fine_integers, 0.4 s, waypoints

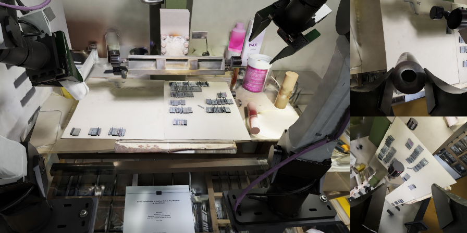R 318 -271 311, 50 8 -86, -71 -53 -46, 76. L 292 210 237, 75 -33 -57, -16 -93 33, 45. Camera -252 25 544, 78 -11 -61, -10 -99 5
31818,-27084,31067,-24275,13141,-5972,7559,29186,21047,23749,24930,18,11963,4533

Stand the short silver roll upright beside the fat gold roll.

39167,-40238,23633,-27715,10728,-8884,7632,42142,28907,17625,27851,323,11103,0
